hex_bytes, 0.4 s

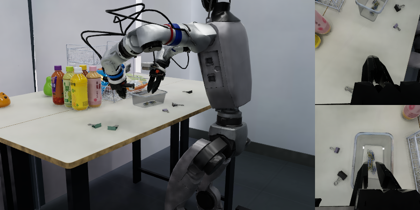R -27 294 1371, -34 85 -40, -74 2 67, 19. L -120 270 1160, 17 82 54, 96 -1 -29, 0. Camera 351, 0 25 97, 100 0 0

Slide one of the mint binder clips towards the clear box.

75C7766CE7AC78A893FFF7747BD7B38967E571CFFF
